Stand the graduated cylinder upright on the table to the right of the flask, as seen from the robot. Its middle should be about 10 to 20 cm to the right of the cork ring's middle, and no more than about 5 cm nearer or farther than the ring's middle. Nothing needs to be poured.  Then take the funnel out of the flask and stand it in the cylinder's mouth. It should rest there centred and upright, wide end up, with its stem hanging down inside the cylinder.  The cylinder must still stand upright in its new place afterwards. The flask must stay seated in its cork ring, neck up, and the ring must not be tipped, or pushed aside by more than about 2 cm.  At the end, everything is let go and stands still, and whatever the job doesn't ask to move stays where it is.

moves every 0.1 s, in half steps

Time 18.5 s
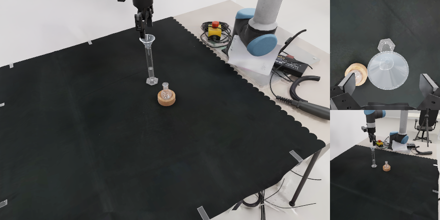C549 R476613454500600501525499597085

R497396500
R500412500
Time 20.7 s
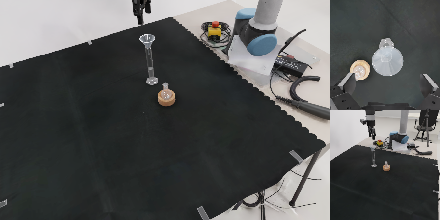C549 R476600454499600501525499597085

done
